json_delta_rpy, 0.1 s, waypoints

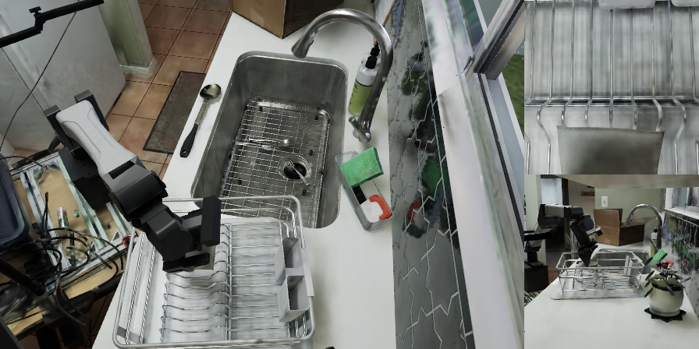R 94 -506 349, 40 -23 -89, -54 -84 -3, 64. Camera 36 -862 1093, 34 48 -81, 82 -57 0

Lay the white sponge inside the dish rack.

{"arm": {"position": {"x": -2.8, "y": -8.2, "z": -24.7}, "rotation": {"roll": -0.6, "pitch": 1.7, "yaw": 0.4}, "grip": 0.70}}
